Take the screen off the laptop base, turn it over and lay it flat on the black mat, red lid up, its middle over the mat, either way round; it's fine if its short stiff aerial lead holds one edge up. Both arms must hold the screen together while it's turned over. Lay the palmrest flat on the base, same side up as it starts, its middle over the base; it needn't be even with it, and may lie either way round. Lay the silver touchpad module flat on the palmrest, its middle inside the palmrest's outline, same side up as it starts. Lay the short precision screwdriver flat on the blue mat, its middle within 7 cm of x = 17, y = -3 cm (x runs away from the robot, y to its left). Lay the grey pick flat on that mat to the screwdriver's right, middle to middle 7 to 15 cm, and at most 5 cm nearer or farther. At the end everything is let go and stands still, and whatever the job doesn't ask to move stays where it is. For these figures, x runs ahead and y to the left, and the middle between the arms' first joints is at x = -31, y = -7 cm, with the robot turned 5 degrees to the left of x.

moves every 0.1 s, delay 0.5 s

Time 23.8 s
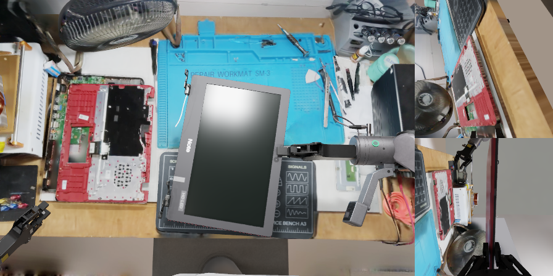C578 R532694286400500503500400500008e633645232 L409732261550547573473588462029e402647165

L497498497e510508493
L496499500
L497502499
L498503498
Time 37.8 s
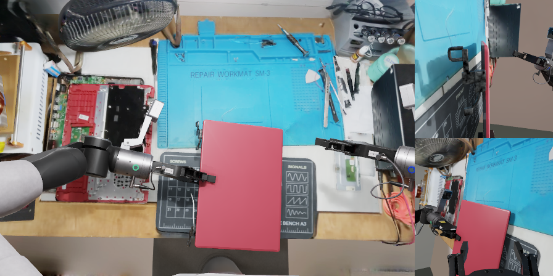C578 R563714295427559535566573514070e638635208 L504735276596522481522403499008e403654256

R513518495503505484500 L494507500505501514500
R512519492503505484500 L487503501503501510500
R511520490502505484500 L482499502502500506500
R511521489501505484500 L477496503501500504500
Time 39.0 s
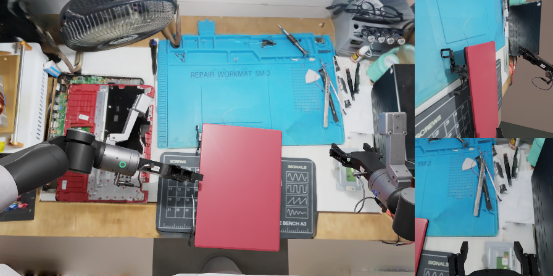C578 R583734295493581558600509500070e637636211 L493731277589543482542410492033e395644249

R501507490 L497497500
R500505493500500499500e500504498 L497498500
R500504495 L497500500
R500506492 L497502500
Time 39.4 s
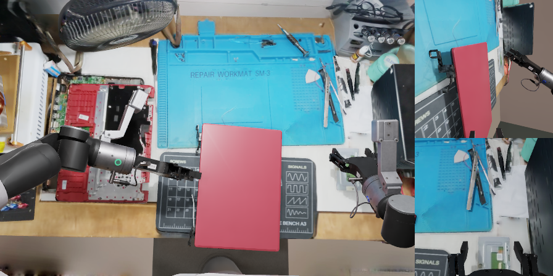C578 R584737292499580559600503498070e637636215 L492726277589543482542410492033e393642246

R501505492 L498504499
R501504492 L498504499
R500503493 L498504499
R499502496 L497504499
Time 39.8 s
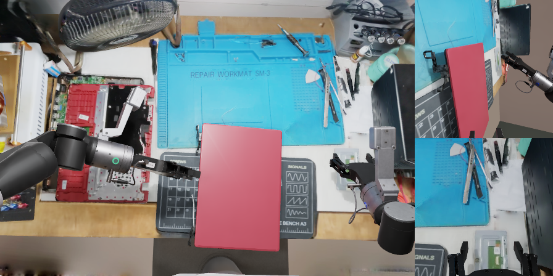C578 R584739290501580559600500498070e637637215 L492724278589543483542410492033e392641245

L498503499
L499503499
L499502499
hold
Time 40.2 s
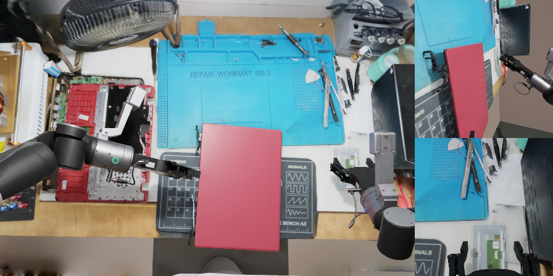C578 R585740287501581559600500498070e637637214 L492724278588543483543410492033e392641245

hold
hold
hold
R499505500 L490497496500496500500
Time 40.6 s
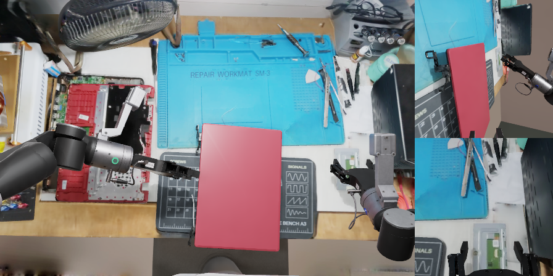C578 R585741287501581559600500498070e637638215 L492724277588544483543410491033e391640242

R499511500 L480494492500492499500
R500512499 L471493489500489499500
R500510499 L469491487500488499500
R500508500 L475491490500490499500
R500506500 L476491490500489499500
R500504500 L471490489500488499500
R500503500 L474492489500490500500
R501503500 L474491489500489500500
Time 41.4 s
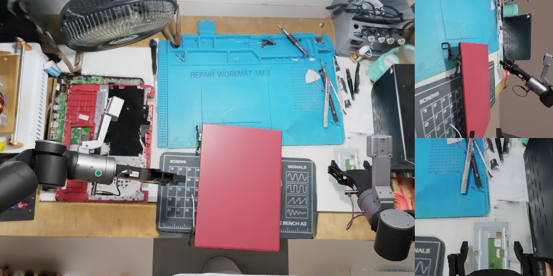C578 R584744287501581559600501498070e637639217 L481722273590544495544410497033e386638230

R501503500 L472490487500488499500
R500502500 L474492489500490499500
L474492489500490499500
L471491488500488499500
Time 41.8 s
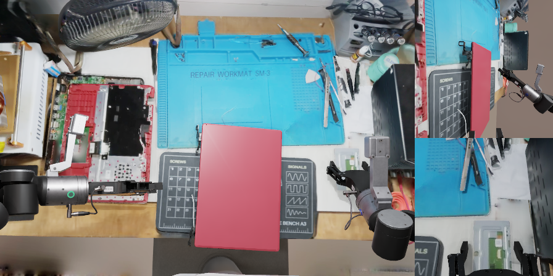C578 R584746287501581559600500498070e637639219 L470719270590544508544410504033e384634211

L474492489500489500500
R501501499499500499460 L474492489500490500500e511483476
R501501499499500499460 L474491489500490499500e510480481
R499502499499500500460 L477495490499491500500
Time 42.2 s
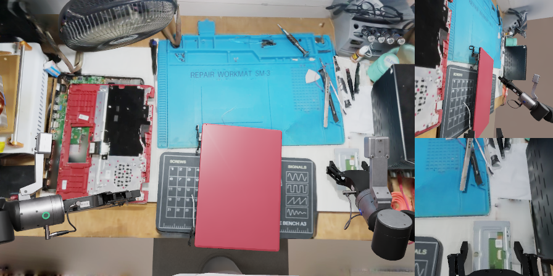C578 R584746287501581559600501498070e636640219 L459716265588543521542410510033e386630195

R499502499499500500460 L482496493500493500500
R499501498500500500460 L485495495501495500500
R500501498 L491498497e501490501
R500502498 L497499499e499492505
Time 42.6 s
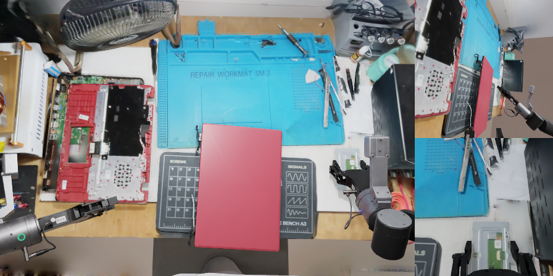C578 R585746287502580559600500498059e636640220 L448712261584542535539409516033e390625184

R500499498
R499496498
R498492500
R498490503 Le497493510
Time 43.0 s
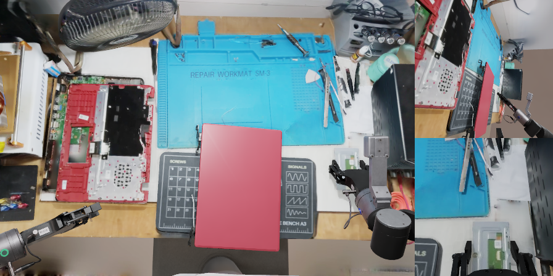C578 R584746288502580560600500497059e636640220 L442711259581542541538409518033e392621179

R498489506 Le496491511
R498489506 L501502498
R498489506
R499489507
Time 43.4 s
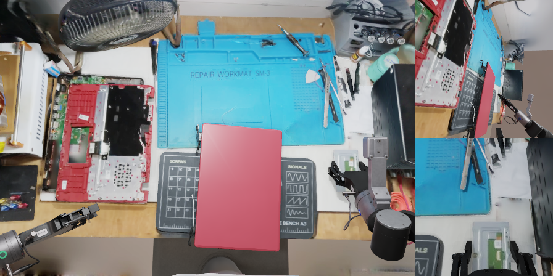C578 R584746286501582558600500498059e637639219 L442711259581543541538410519033e392619181

R499489507
R500492506 Le498493509
R500495505 Le498493508
R501496504
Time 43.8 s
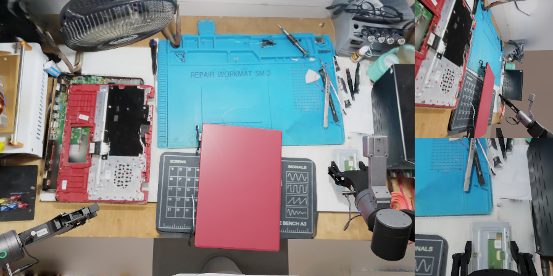C578 R583743287501582558600500498059e637639218 L442711259581542541538409519033e391617183

R501496504
R501496504
R500496504
R500497503
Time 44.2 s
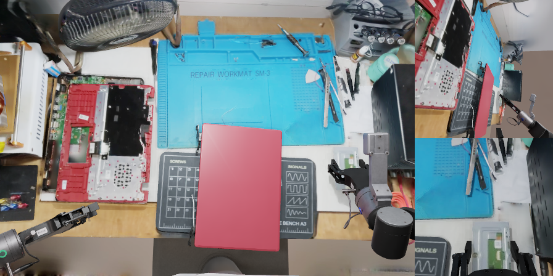C578 R582741287501581558600500498059e637638217 L442711259581542541538409519033e391617184

R500498502
hold
hold
hold
